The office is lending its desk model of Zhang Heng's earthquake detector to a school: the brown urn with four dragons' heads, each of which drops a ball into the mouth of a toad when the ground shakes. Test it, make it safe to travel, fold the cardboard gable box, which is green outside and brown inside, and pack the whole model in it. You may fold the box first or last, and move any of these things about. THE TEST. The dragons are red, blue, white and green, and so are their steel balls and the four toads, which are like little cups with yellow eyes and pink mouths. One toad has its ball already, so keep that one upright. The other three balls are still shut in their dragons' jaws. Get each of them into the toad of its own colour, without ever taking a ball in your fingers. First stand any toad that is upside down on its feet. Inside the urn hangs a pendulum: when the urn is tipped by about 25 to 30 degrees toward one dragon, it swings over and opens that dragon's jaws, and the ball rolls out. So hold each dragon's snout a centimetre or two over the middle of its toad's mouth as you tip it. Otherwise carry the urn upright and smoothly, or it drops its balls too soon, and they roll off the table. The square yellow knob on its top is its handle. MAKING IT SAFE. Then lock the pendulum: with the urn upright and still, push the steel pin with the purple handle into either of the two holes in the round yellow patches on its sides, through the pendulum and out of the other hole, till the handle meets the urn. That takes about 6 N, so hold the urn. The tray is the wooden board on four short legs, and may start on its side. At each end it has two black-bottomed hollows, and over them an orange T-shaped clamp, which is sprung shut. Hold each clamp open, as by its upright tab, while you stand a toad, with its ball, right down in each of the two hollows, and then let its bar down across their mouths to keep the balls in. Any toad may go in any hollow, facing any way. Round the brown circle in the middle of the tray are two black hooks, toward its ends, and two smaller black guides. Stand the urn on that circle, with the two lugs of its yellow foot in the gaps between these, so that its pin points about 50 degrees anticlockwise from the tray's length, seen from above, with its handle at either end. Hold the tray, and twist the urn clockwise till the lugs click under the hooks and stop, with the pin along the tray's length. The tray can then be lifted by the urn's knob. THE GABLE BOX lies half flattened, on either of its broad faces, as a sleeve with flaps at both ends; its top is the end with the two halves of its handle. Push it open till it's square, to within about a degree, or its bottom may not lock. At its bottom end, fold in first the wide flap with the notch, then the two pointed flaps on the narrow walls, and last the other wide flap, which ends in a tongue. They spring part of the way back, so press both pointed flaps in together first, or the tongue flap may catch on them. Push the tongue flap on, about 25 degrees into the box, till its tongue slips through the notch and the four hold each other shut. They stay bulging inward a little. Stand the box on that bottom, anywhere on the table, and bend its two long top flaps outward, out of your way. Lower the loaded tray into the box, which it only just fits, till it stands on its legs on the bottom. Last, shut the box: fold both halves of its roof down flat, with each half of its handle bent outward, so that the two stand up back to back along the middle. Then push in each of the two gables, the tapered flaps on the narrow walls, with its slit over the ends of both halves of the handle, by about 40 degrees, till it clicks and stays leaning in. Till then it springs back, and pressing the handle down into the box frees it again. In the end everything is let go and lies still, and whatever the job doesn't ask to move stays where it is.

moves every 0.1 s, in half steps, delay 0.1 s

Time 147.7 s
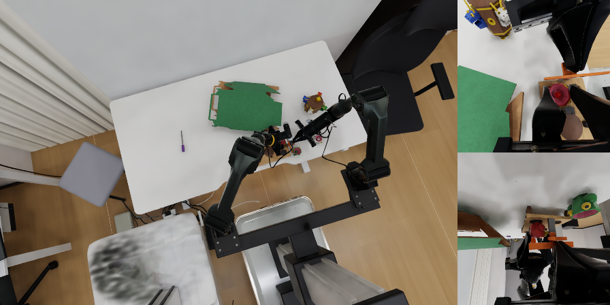C578 R572791322429558459549499413000 L566795326558578521529505404039

hold
L502500505
L504502506
L502502505
L500506500
L497512497
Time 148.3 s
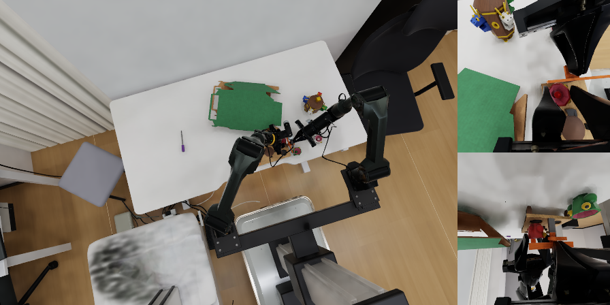C578 R572791322429558459549499413000 L566794328559578523529506405039

L498516495
L498520495
L496526494
L496524494
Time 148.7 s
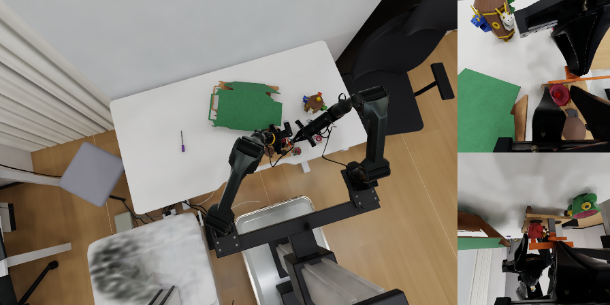C578 R572791322429558459549499413000 L566795328559578523529506405039

L496518494
L496514494
L498512495
L498512495
L496514494
L496512494
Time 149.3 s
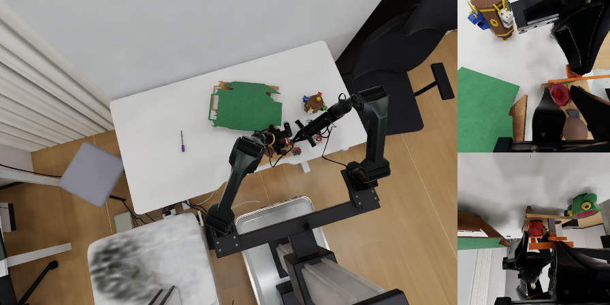C578 R572791322429558459549499413000 L566796328559578522529505405039

L497508497
L497506497
L497506497
L497506497
L499506497
L499506497
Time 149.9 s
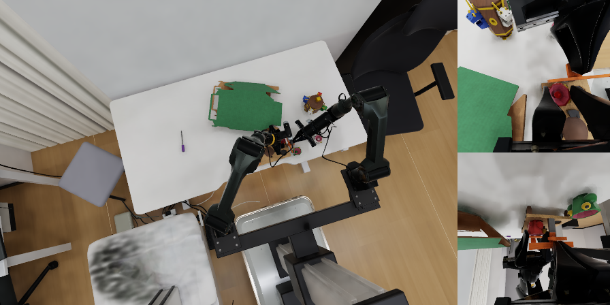C578 R572791322429558459549499413000 L566796328559578522529505404039

L499506497
L499504497
L498502495
L496498494
L498498495
L498498495
L498498495
L498498495
L498498495
L496498494
L498498495
L498500495
hold
L503492503
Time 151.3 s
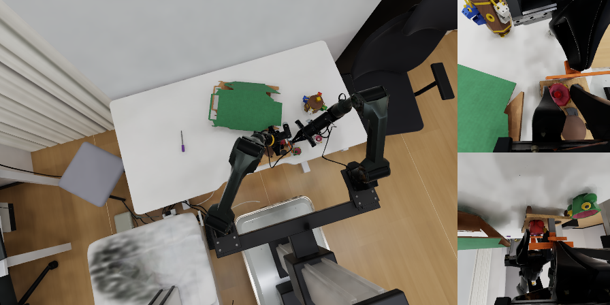C578 R572791322429558459549499413000 L565797327558578521529504404039

L503494503
L503494503
L503494503
L503494503
L503494503
L501496503
L503494503
L501496503
L501496503
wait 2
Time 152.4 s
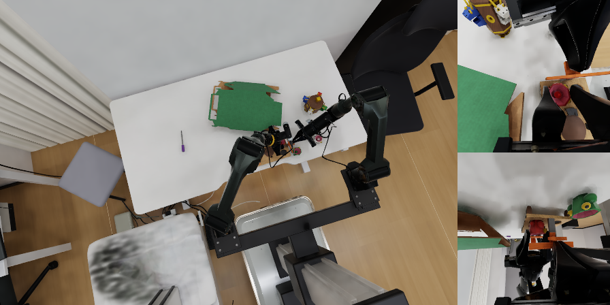C578 R572791322429558459549499413000 L566797327558578521529505404039

hold
L500502500
L500504500
L502504501498500499514
L500504500498500499508
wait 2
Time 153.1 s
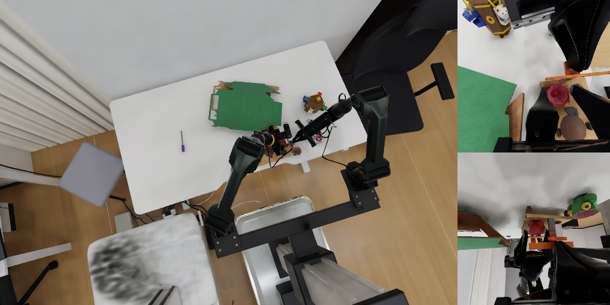C578 R572791322429558459549499413000 L566797327558578521528505404048

hold
hold
hold
L475474493
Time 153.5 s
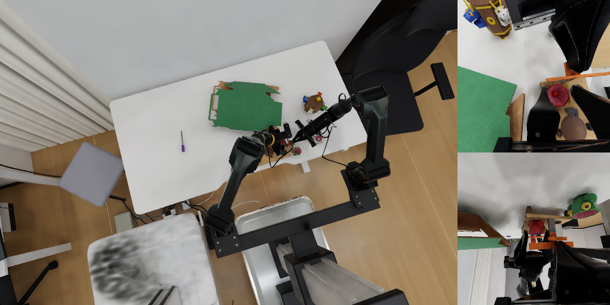C578 R572791322429558459549499413000 L566797327559578521528505404048

L449444486
L434438472497494497511
L428446465497490492511
L428460460496486489505
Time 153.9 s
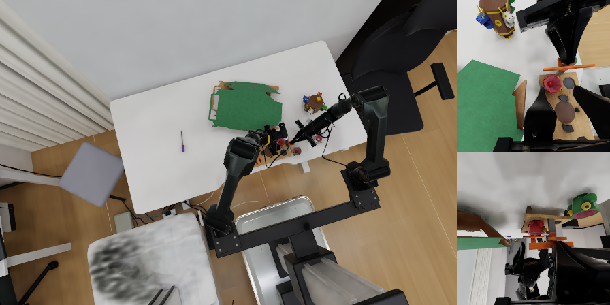C578 R572791322429558459549499413000 L558789325559578521530503405055

L430468457499484488500
L429470458501480489500
L429472458501478489500
L450478470502484492500
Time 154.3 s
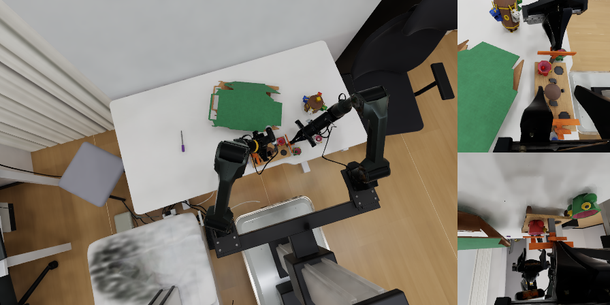C578 R572791322429558459549499413000 L546785317561575526540499408058

L448488469502482496500
L442498464501478498500
L429502458501474498500
L446502469500482500500
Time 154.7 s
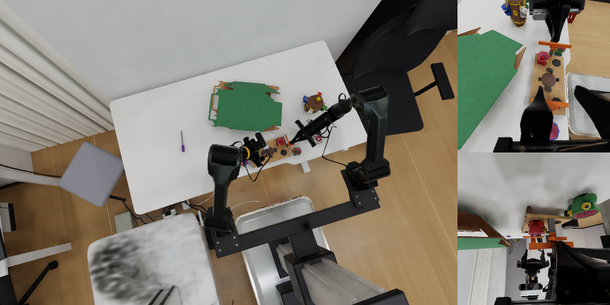C578 R572791322429558459549499413000 L537783311560573532550497413058

L447510471501482503500
L444520468499478506500
L436528462498476508500
L448526465497480507500
